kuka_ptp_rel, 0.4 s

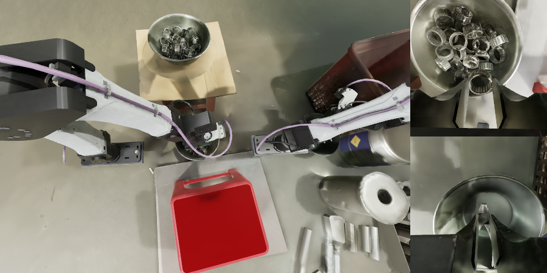R joints -81 109 47 -31 -32 -93, 102 -559 132, 52 13 -85, 21 -98 -3, 16. L joints -81 103 39 -5 1 1, 45 18 130, 4 -35 -93, -99 -13 0, 34. Camera -94 7 740, 25 -6 -97, -7 -100 4

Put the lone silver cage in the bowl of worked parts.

R: PTP_REL {A1 -0.05, A2 -0.06, A3 -0.03, A4 0.02, A5 -0.13, A6 0.09}
R: GRIP(0.0)
L: PTP_REL {A1 0.16, A2 0.04, A3 -0.02, A4 0.20, A5 0.33, A6 0.15}
L: GRIP(27.2)
